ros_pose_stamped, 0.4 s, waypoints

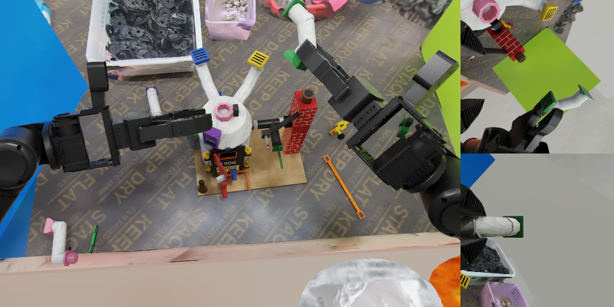R 550 -132 417, 84 54 -1, 38 -62 -69, 26. L 475 47 320, 26 -96 -12, -63 -26 73, 53. Camera 146 3 873, 42 0 -91, 0 -100 0
right_pose: {position: {x: 0.5501, y: -0.1322, z: 0.4172}, orientation: {x: -0.709, y: 0.067, z: -0.554, w: 0.431}}
right_gripper: {position: 0.0259}
left_pose: {position: {x: 0.4753, y: 0.0474, z: 0.3201}, orientation: {x: 0.726, y: -0.178, z: 0.322, w: 0.580}}
left_gripper: {position: 0.0526}

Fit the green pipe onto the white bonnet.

right_pose: {position: {x: 0.4987, y: -0.0681, z: 0.4489}, orientation: {x: -0.596, y: 0.191, z: -0.575, w: 0.527}}
right_gripper: {position: 0.0000}
left_pose: {position: {x: 0.4504, y: 0.0549, z: 0.3355}, orientation: {x: 0.654, y: -0.020, z: 0.353, w: 0.668}}
left_gripper: {position: 0.0534}
